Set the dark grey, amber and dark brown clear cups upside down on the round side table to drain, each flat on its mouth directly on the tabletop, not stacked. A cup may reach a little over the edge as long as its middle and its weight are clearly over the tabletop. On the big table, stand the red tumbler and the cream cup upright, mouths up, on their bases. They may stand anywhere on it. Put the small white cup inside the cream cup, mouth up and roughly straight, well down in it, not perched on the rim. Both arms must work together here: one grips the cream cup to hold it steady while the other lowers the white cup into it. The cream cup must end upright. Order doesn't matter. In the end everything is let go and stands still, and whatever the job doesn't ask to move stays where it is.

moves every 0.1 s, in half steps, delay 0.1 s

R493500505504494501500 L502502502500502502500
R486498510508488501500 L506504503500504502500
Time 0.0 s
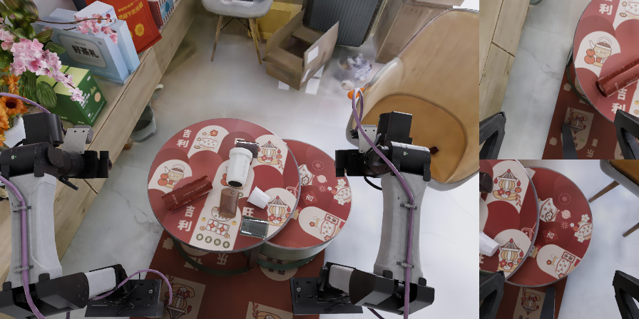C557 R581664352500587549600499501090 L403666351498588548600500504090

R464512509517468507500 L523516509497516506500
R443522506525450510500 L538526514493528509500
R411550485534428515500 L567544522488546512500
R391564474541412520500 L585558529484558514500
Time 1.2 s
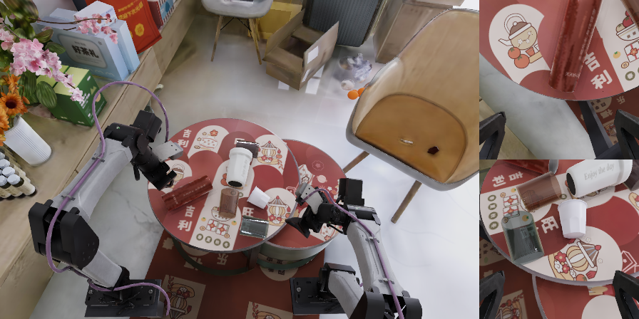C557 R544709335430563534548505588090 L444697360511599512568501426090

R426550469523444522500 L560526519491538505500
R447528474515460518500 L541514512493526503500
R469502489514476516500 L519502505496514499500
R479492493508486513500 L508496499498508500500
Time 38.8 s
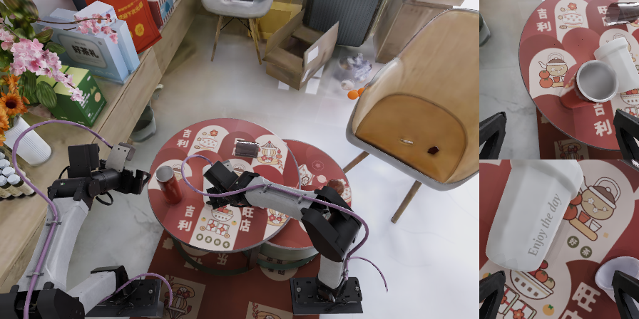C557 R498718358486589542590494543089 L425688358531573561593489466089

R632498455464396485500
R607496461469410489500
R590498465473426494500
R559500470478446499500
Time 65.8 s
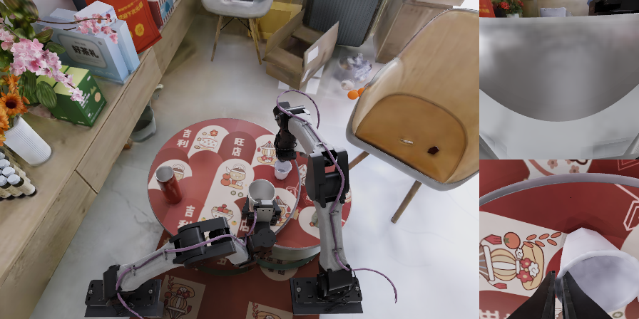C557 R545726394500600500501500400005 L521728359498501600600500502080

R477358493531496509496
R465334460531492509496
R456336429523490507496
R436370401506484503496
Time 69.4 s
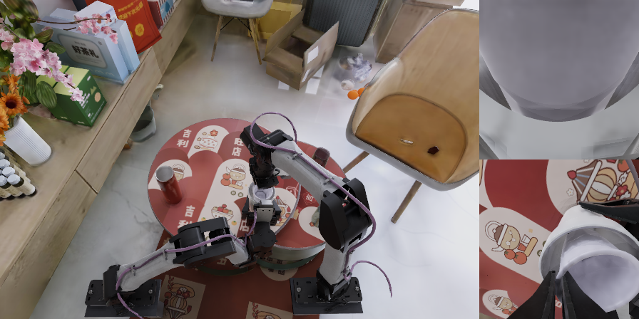C557 R521708360495599510526511404005 L521728359498501600600500502080

R499544504496500497496
R499528504
R499524504
R500524502
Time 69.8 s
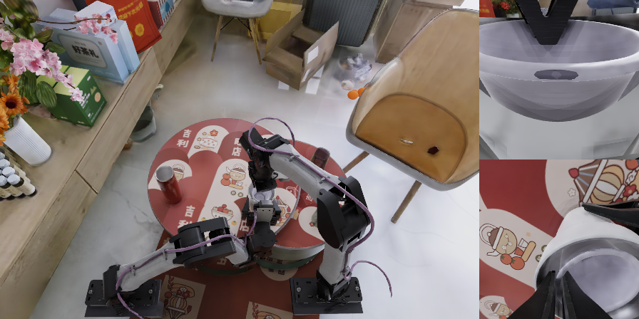C557 R520712360495599511526512404005 L521728359498501600600500502080

R502522500494500497496
R502522498494500497496
R502522498494500497496
R502518498494500497496
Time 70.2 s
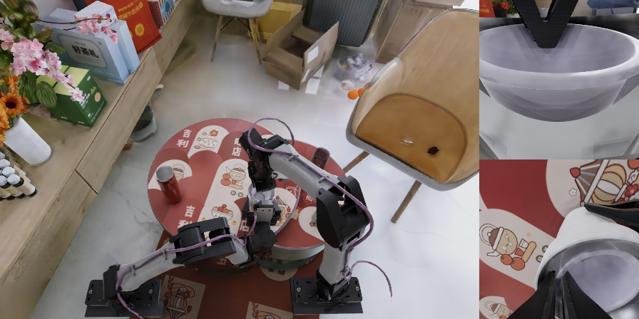C557 R520713360495599510526511404005 L521728359498501600600500502080

R500512500
R500504502
hold
R499498504
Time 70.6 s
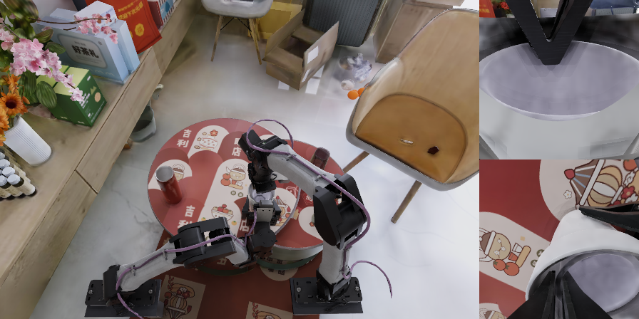C557 R521715360497600508527508404005 L521728359498501600600500502080

R499498504
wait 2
R498498502502500500514
R498498502500500500507
hold
R499498508
R497498506
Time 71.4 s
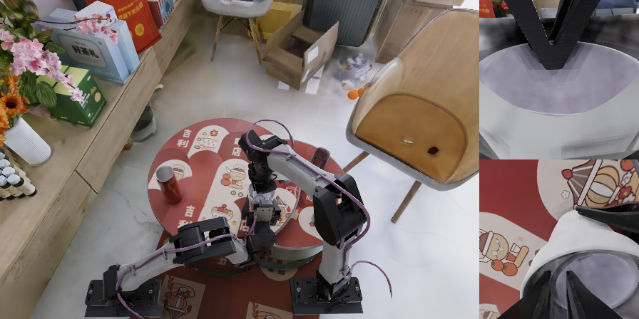C557 R521715359497600507527507404012 L521728359498501600600500502080

R497498504
R497498504
R499498504
R499498504
R502494498500500500500
R505490493496500497500
R505466491
R506442489498500500500
R511426479501498504500
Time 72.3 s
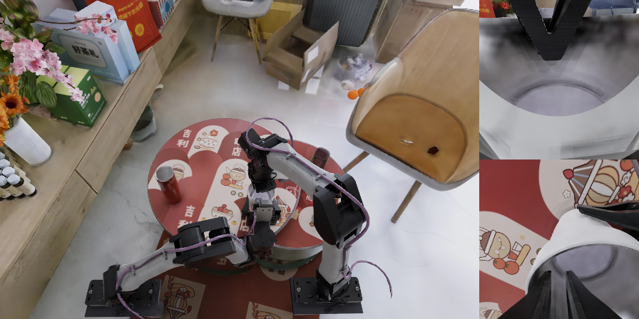C557 R520713360497600507527508404012 L521728359498501600600500502080

R519420468503498509500
R521424465505498509500
R522428463505498509500
R519450468501498506500
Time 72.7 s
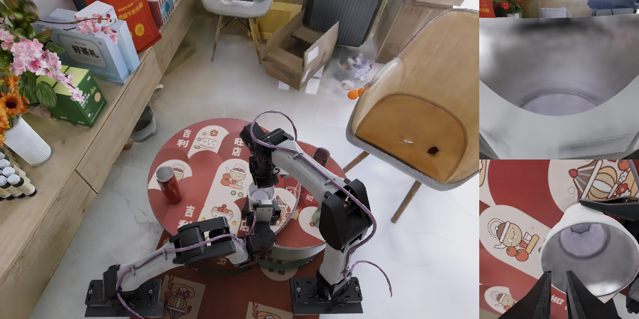C557 R521705360494599511526512404012 L521728359498501600600500502080

R514472472
R510484473494498501500
R510486475494498501500
R510486475494498501500
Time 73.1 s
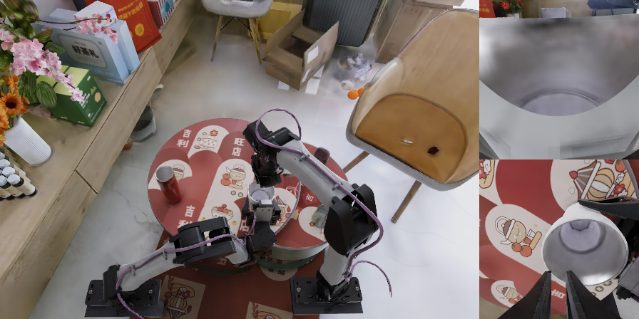C557 R522701359493599513526515405012 L521728359498501600600500502080

R507486477496498501500
R507486481
R506488485
R504494488
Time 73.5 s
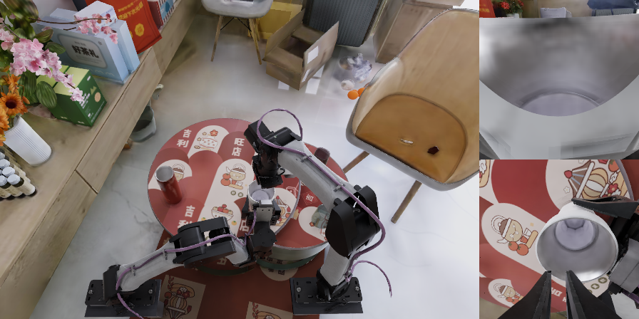C557 R522699357492599512526514404012 L521728359498501600600500502080

R503502494
R503508496
R500508498
R500508500
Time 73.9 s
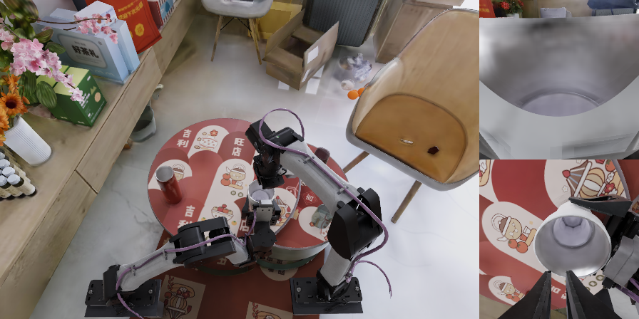C557 R523698356491599512527514405012 L521728359498501600600500502080

R500504500
R500504502
R500504502
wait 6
R504500501500494498540 L500502498500500502514
R510500499501490496540 L500502498500500502511
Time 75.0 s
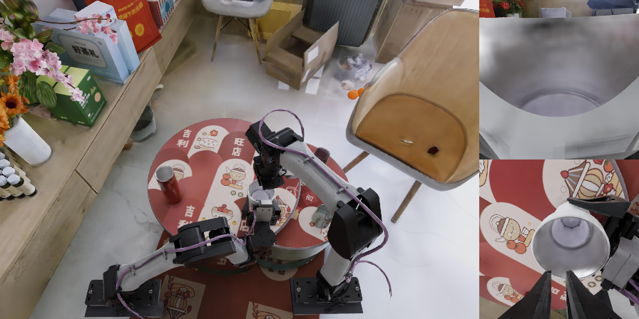C557 R523699355492599511527513405020 L521728359498501600600500502080

R529490496501478490540 L500502498500500502510
R550478493504466486540 L491488507503492496500
R576460489511456481531 L487468508503488490500
R597440486515448478512 L483462504506486487500
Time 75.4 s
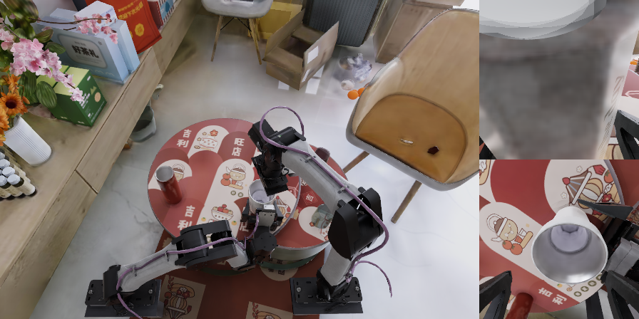C557 R526698356493599511537512408083 L523733357503504600600507497089

R599432486519452481500 L483454481506486489500
R591434487517458482500 L482444459506484489500
R567456488512470486500 L487428437504486488500
R546472491508480487500 L498406419504492486500
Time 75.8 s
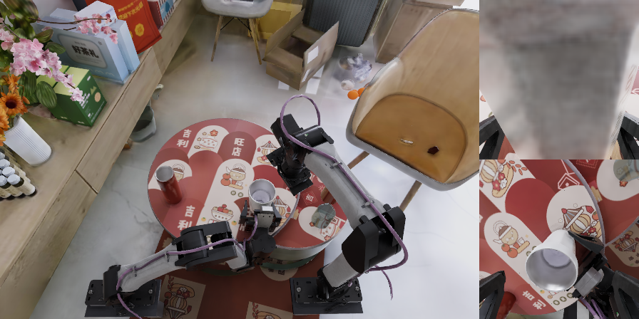C557 R540689355497598519554518418089 L521733354500503600600508499089

R525484494503486490500 L503408436504494484500
R515488494503492494500 L502422460505494482500
R511490496503496496500 L494444485504490484500
R509488497 L486458500502488486500
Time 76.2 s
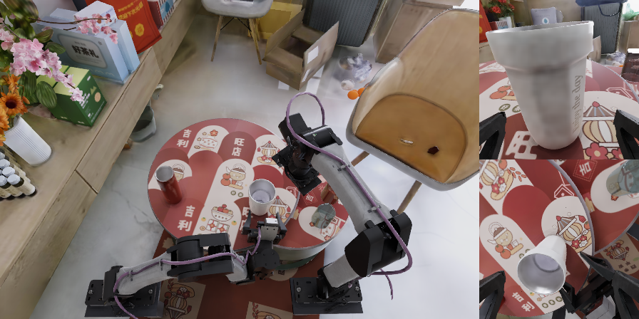C557 R544687354499598519560516422089 L524726343504503600600507496089

R507488497 L488458502502490486500
R507490497 L490458502502490486500
R506488499 L491456503504490486500
R504490499 L491454503504490486500
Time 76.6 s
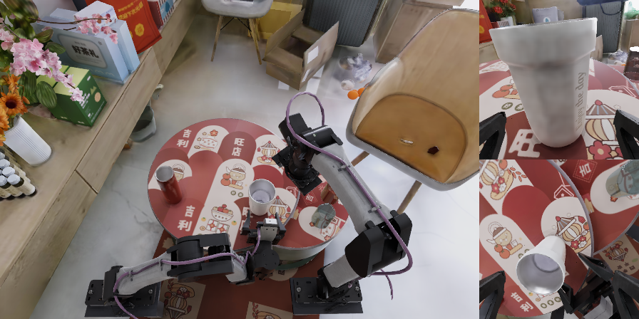C557 R544687354499598520561516422089 L523727343503503600600508497089

R502494500 L493456503502492486500
L498464502502494488500
L500478502501498492500
hold
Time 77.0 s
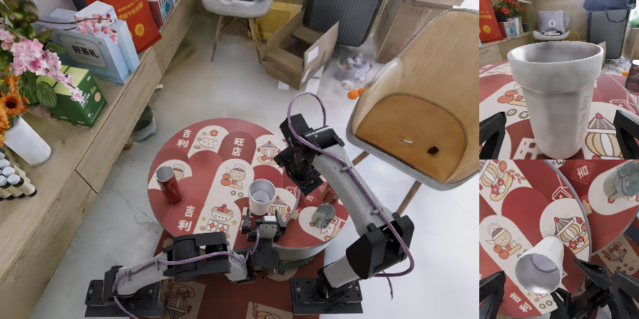C557 R545686354500598520561516422089 L522720343499501600600502501089

L500510502
L500510502
L500510502
L500510502
L500510502
L500510500
L500510500
L500510500
L500510500
L500508500
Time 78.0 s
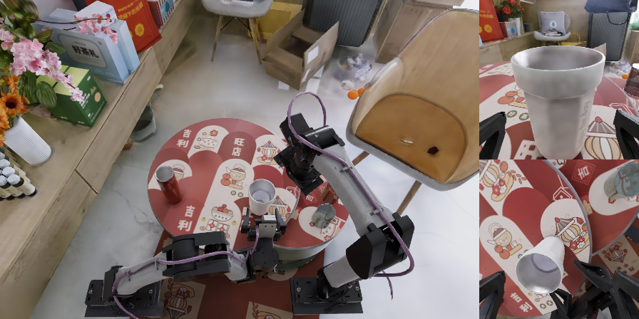C557 R545686354500598520561516422089 L522720343499501600600500501089

L500506500
hold
hold
hold
